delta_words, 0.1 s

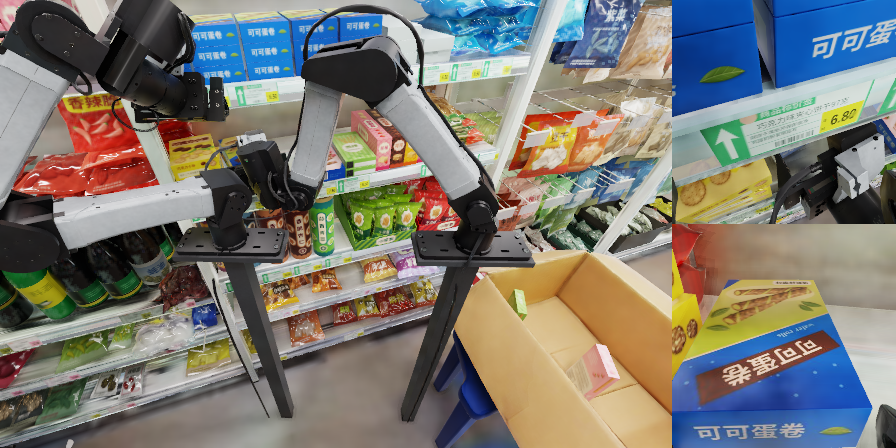R -210 375 657, -44 15 89, 90 -2 44, 97. L -252 196 547, 1 54 84, 100 -1 -1, 98. Camera 419, -1 65 76, 100 2 0

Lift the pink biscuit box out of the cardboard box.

R right 19 up 28 near 30 tipaway 1 ccw 4 tipright 1 open 1 L right 0 tipaway 0 open 1
